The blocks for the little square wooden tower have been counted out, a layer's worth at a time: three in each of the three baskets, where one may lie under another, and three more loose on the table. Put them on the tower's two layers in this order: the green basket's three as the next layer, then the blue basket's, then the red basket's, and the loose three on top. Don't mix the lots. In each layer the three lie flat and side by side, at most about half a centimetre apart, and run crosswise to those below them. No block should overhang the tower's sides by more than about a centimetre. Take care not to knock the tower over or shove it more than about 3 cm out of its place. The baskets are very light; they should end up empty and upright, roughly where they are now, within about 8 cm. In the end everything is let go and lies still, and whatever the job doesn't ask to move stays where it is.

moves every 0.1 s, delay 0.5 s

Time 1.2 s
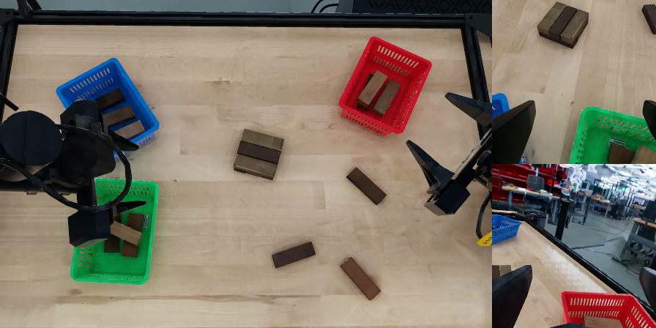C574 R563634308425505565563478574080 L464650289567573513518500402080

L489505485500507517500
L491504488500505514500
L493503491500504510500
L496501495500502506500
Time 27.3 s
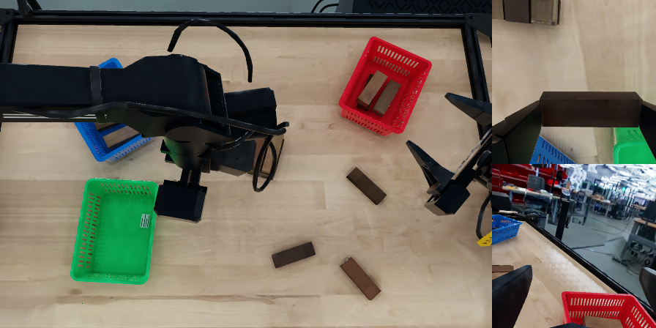C574 R563634308424505565563478574080 L484659297498600501483501401068

L514503509
L511502507500502499490
L509502506
L508502504
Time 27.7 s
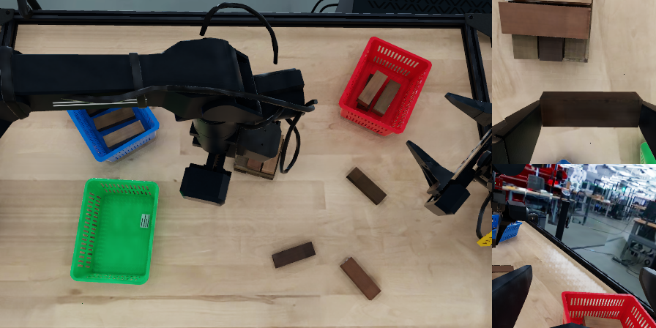C574 R563634308424505565563478574080 L491661302499600501479501402068

L506501504500501500490
L505501503
L505500503
L505501503500501499490
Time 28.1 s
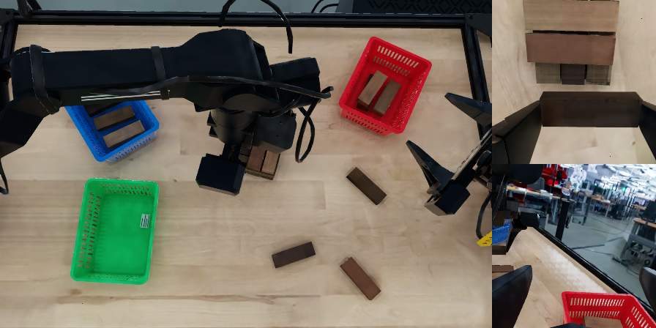C574 R563634308424505565563478574080 L497663306501600501476501403068

L505501503
L503501502
L502499501
hold
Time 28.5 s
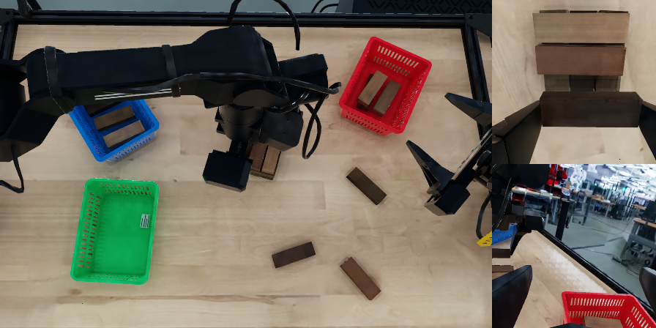C574 R563634308424505565563478574080 L500663308501600501474501403068

hold
hold
L500506500
L500511500
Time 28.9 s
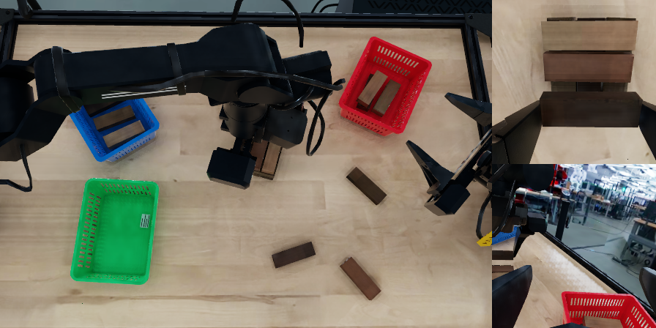C574 R563634308424505565563478574080 L501664309502600501474502404068

L500513501
L501511501
L502507500
L502504499
L501504500
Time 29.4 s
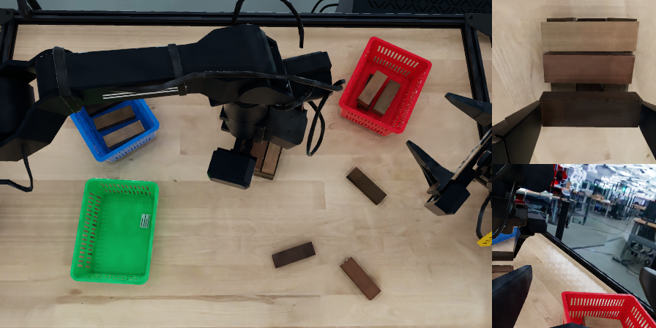C574 R563634308424505565563478574080 L501665309502600501474502404068

L501502500
L501502500500500500514
L500501500500500500513
L500500500500500500510
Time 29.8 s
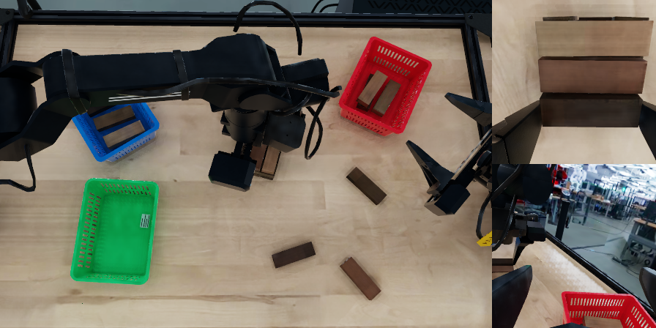C574 R563634308424505565563478574080 L502669309501600501474502404068

hold
hold
hold
hold
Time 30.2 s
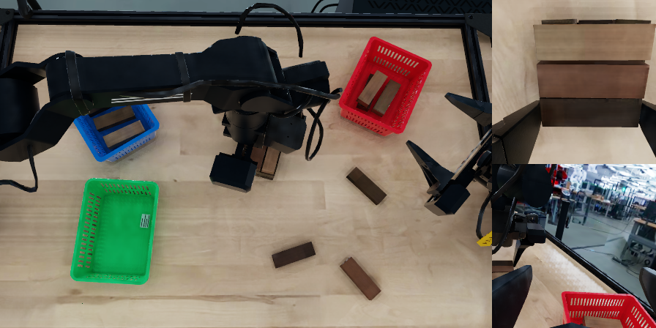C574 R563634308424505565563478574080 L502670309502600501473502404074

L500492500
L500483500
L499479500
L499478500
L500487500
L500495500
hold
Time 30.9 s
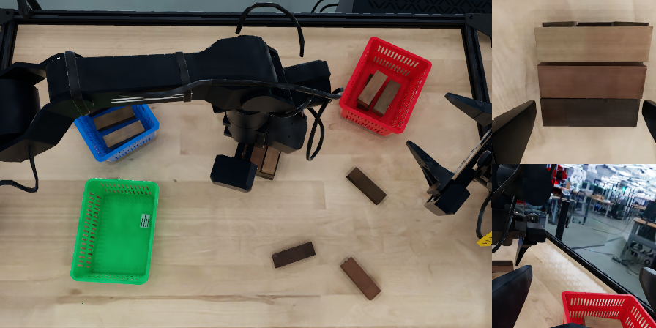C574 R563634308424505565563478574080 L502668309502600501473502404079

hold
hold
L499500501500499499500
L495498505500497499500
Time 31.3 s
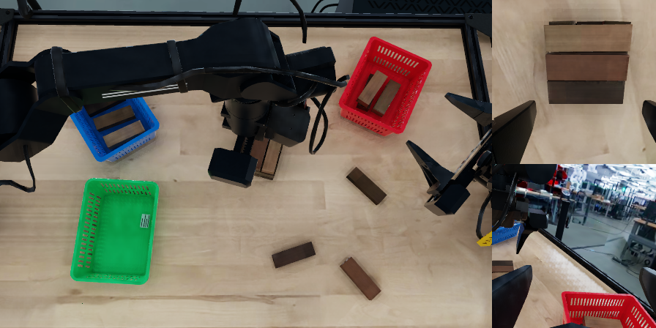C574 R563634308424505565563478574080 L502662309502600501473502404079

L489495510500494499500
L483492515500490499500
L477490518500487498500
L472490519500485497500
L467491521500484497500
L462492519500483497500
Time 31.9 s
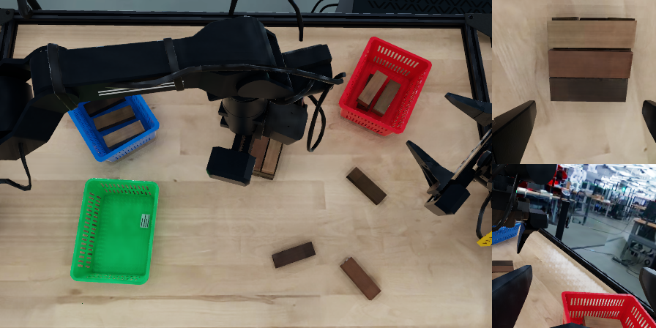C574 R563634308424505565563478574080 L501661310502600501476502403079

L457493518500481497500
L455496515500481497500
L453499511500481497500
L453502508500481497500
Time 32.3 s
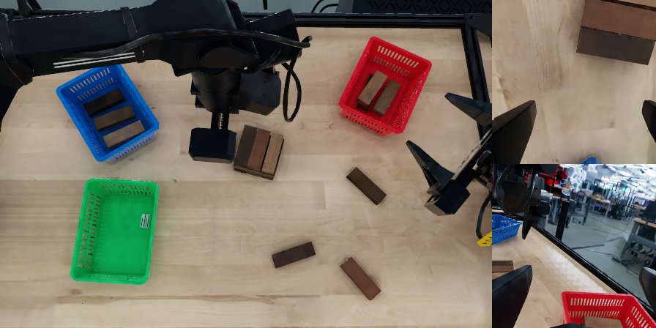C574 R563634308424505565563478574080 L493658316504600502491502400079

L454504505500482497500
L456506502500483497500
L460507499501485497500
L465508498501486498500
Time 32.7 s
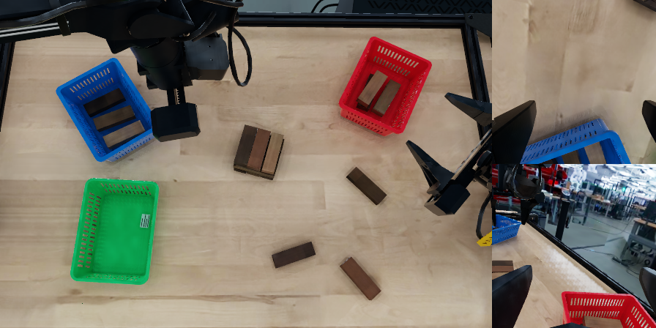C574 R563634308424505565563478574080 L476655323508600504516502401079

L472508497500489498500
L479506498500492498500
L488504499500495499500
L495501499
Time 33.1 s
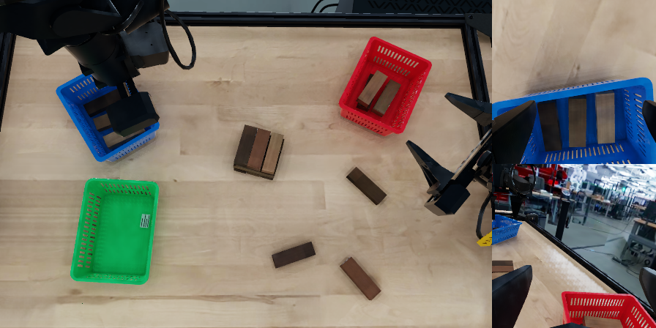C574 R563634308424505565563478574080 L456656326511599507542502409079

hold
hold
hold
hold
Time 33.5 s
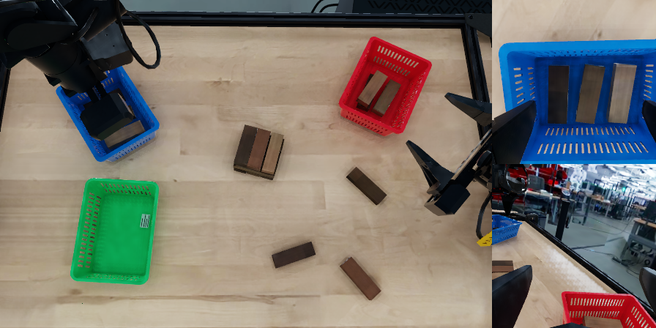C574 R563634308424505565563478574080 L445658325512599509555501416079

L500509498499504501460
L499517497499508503460
L499522496498510504464
L500522496498509504483
L500522497499508503494
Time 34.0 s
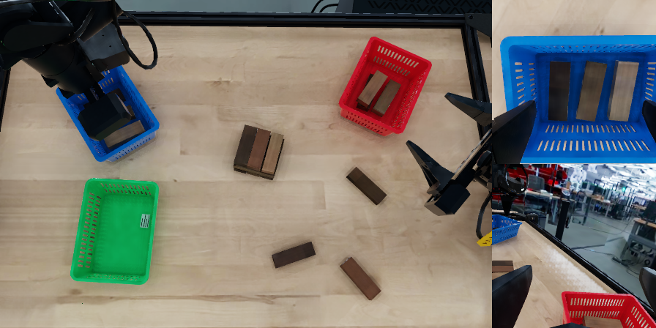C574 R563634308424505565563478574080 L445658324512599509555501417079

L500521498499507502500
L499518498499504501500
L500515499
L500508500500500500480
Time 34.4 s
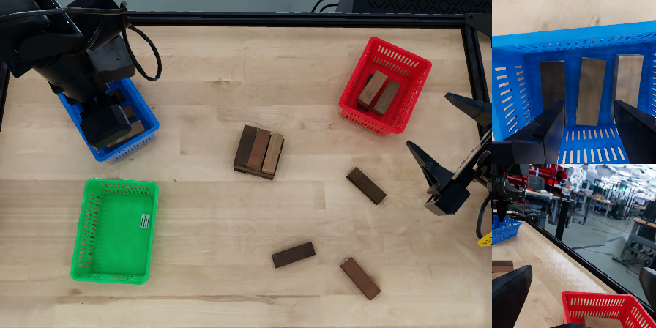C574 R563634308424505565563478574080 L445665323509599506547501412034

L499503499500500500480
L500500500500500500488
L500500500500499500490
L500500500500500500490
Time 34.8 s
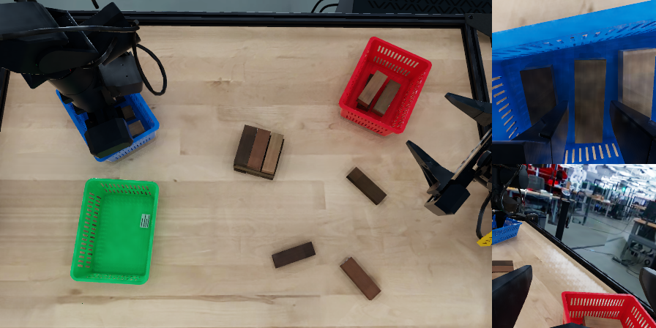C574 R563634308424505565563478574080 L445673322507600504540501408031

L500500500500500500490
L500494500
L499488500
L500479500
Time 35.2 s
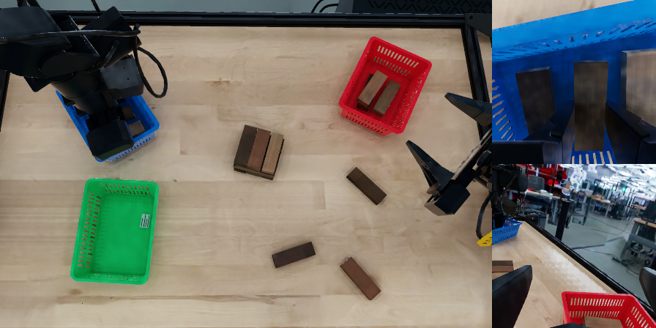C574 R563634308424505565563478574080 L445674322507600504540501408022

L500474500
L502471499
L503472498
L516478495500505500490
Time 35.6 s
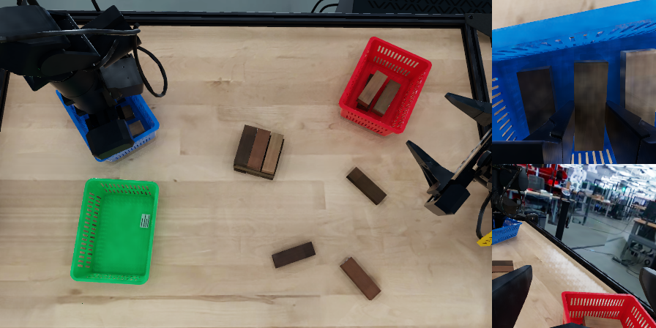C574 R563634308424505565563478574080 L445673322507600504540501408022

L528485490500509500490
L524492492501508499490
L524495492500508499490
L529497490500509500490
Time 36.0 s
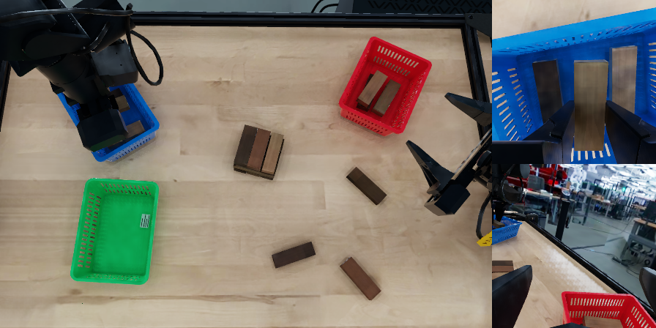C574 R563634308424505565563478574080 L445663322507600504540501408022

L535497488500511500490
L534498488500511500490
L534497489500511500490
L534497488500511500490
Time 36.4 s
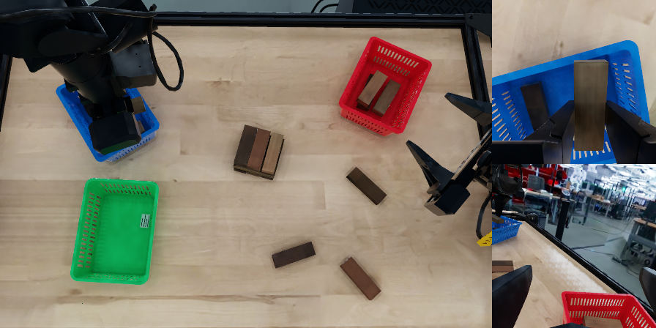C574 R563634308424505565563478574080 L454657319508600504531501405022

L534498488500511500490
L535499488501511500490
L534500488501511499490
L534501488500511499490
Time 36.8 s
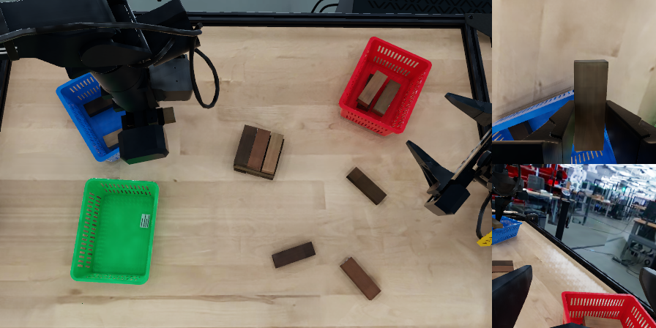C574 R563634308424505565563478574080 L467657315508600502517501401022

L535501488500511500490
L533501489500510500490
L520500493500506500490
L516502495500505500490
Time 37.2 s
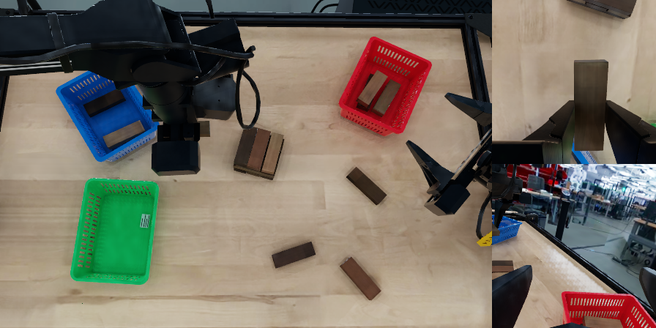C574 R563634308424505565563478574080 L481656310508600501502501400022

L517502494500506500490
L518501493500506500490
L515501495500505500490
L511501496500504500490
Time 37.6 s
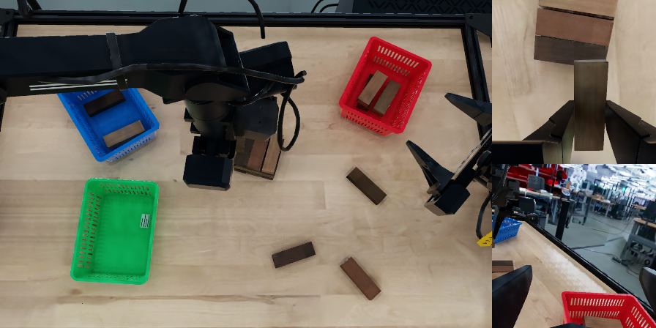C574 R563634308424505565563478574080 L493657306509600500487501401022

L509501496500503500490
L508500497500502499490
L507500498500502499490
L505501498
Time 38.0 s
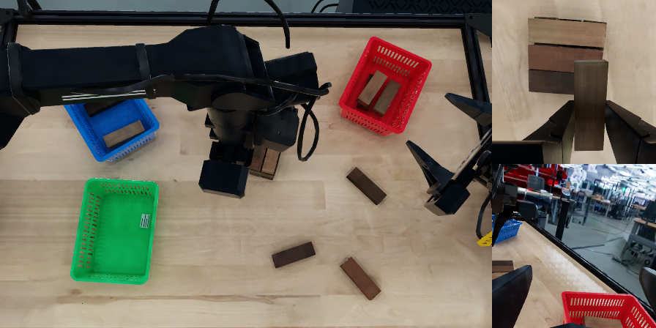C574 R563634308424505565563478574080 L500658304508600500480501402022

L505500498500502500490
L505500498
L505500498500502500490
L503500498
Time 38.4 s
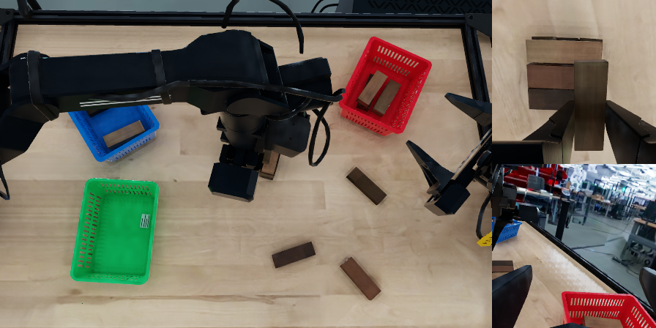C574 R563634308424505565563478574080 L503659303509600499477501403022

hold
hold
hold
hold
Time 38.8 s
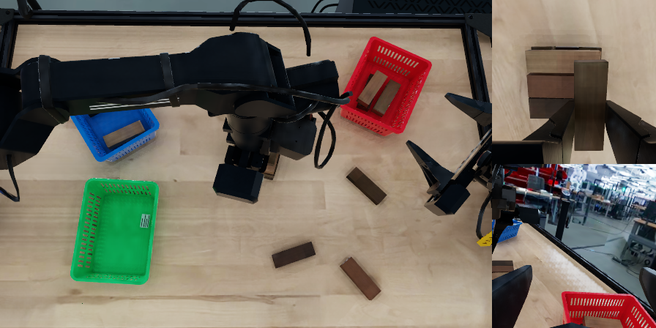C574 R563634308424505565563478574080 L505659302508600499474501403022

hold
L500506500
L500512499
L500515499
L501513499
L500510500
L500508501
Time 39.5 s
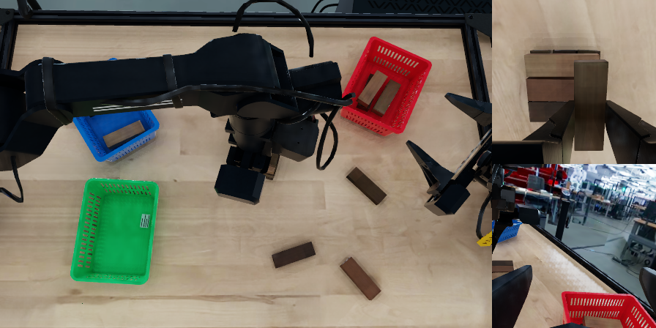C574 R563634308424505565563478574080 L506659302508600499474501404022

L499504500500501500514
L499502500500501500506
hold
hold
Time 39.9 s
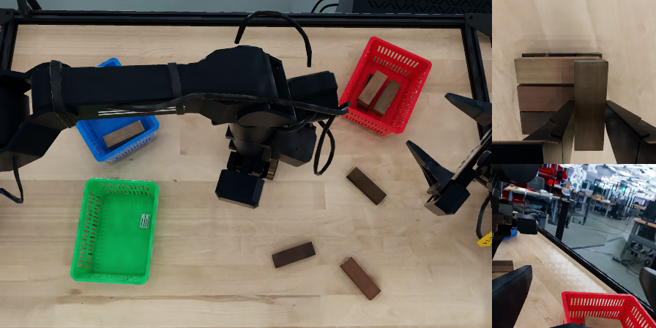C574 R563634308424505565563478574080 L506664302509600499473501404022

hold
hold
hold
L500491500
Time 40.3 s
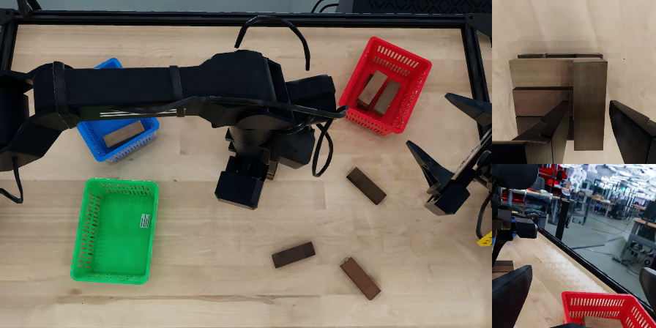C574 R563634308424505565563478574080 L506666302509600499473501404029

L499483500
L488482505501496500500
L477487510501492501500
L470494514500489501509
L467497515500488501509
L468499514501488501506
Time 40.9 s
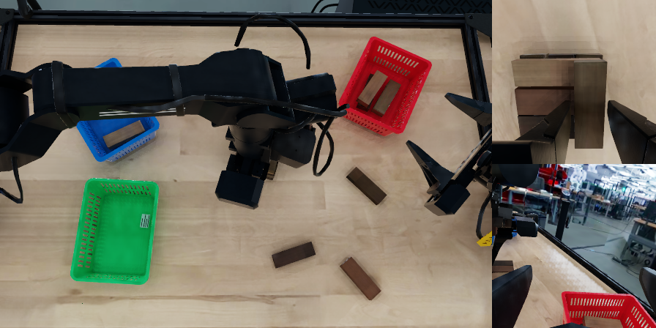C574 R563634308424505565563478574080 L506664302509600499473501404028

L468498514501488502500
L467497514501489501500
L469498514501489501500
L468499514501489501500
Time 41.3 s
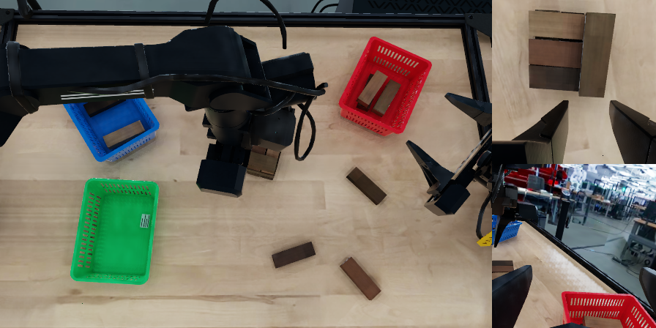C574 R563634308424505565563478574080 L496659305507600500483502401033

L467499514501488501500
L468499514500489501500
L469500514500489501500
L467500514501489501500
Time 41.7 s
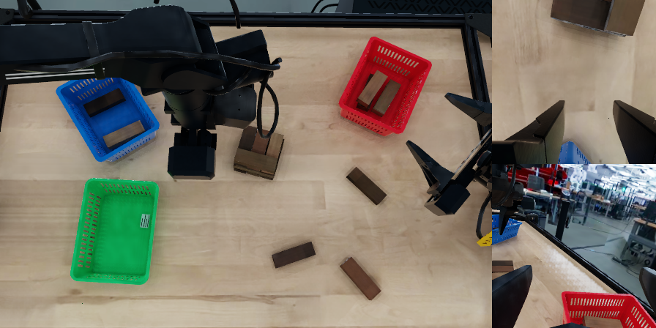C574 R563634308424505565563478574080 L483658311506600503499503400036

L467502514501489502500
L468502514501489502500
L467503514501488501500
L468503513501489501500
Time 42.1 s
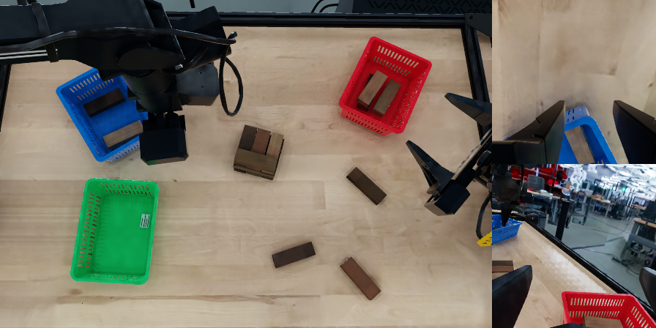C574 R563634308424505565563478574080 L470657317504600504515504401036

L482501508500493501500
L485502506500495501500
L485502507501495500500
L482502508501494501500
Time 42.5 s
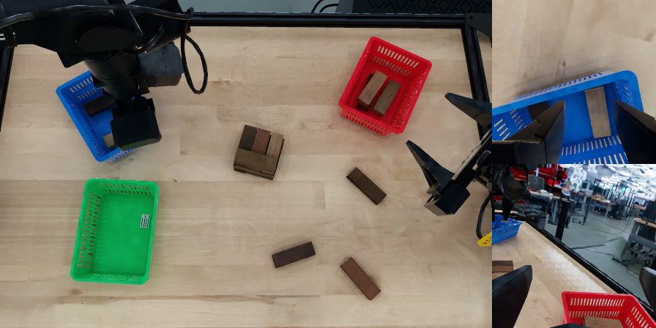C574 R563634308424505565563478574080 L457658322501600506529505405036

L486501506500495500500
L490501504500496500500
L491502503500497500500
L493501503500498500500
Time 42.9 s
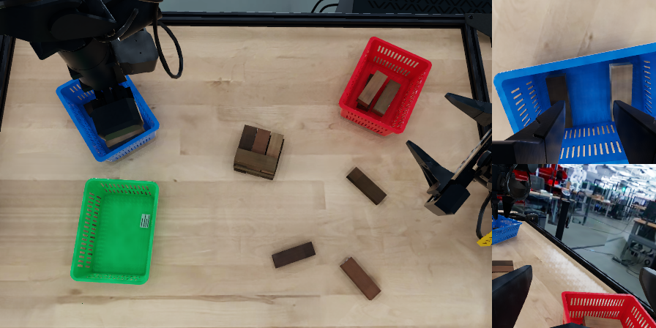C574 R563634308424505565563478574080 L449658326499600507539506408036

L495500503500498500500
L496500503500498500500
L495501502500498501500
L495501502
